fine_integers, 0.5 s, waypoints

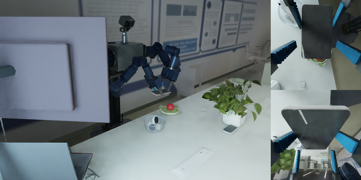R 430 44 210, 14 46 -88, -96 28 -1, 84. L 447 99 237, -9 -34 -94, -97 26 -1, 92. Base. Camera 1390 -1148 783, -67 65 -34, 70 72 0
42954,4363,21007,-16281,21617,4100,8373,44669,9920,23653,17287,-22622,3149,9200,0,0,0

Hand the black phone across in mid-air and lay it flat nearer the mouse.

42953,4213,20802,-16231,21713,4109,6813,45045,11472,26473,17242,-22625,3146,9200,0,-1,1
